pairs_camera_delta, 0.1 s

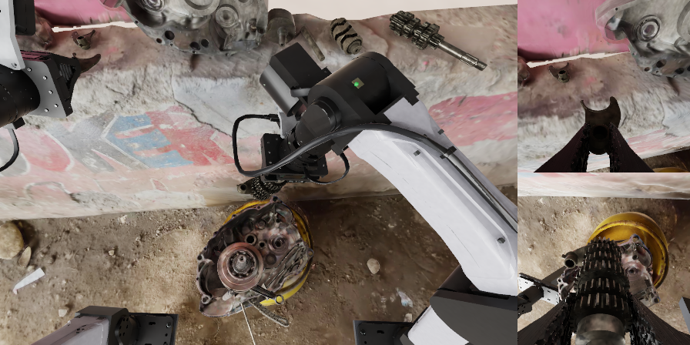R 30 6 496, -31 38 87, 95 4 32, 43. L -266 -147 381, 11 -59 80, 99 12 -5, 17. Camera 705, -2 -44 -90

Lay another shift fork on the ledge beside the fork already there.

R: position x=+0 y=+0 z=+0 grip=-43 | L: position x=-19 y=-32 z=+31 rotation rx=+1.2 ry=-3.1 rz=-9.5 grip=-3
